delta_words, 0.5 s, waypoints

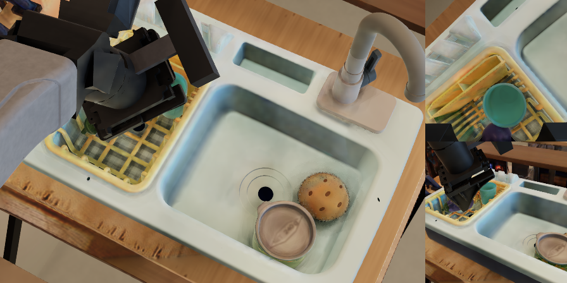R -110 723 346, 26 91 31, 40 19 -90, 32. Camera 791, 0 92 39, 100 0 0

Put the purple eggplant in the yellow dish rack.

R right 4 down 7 cw 1 tipright 1 close 11
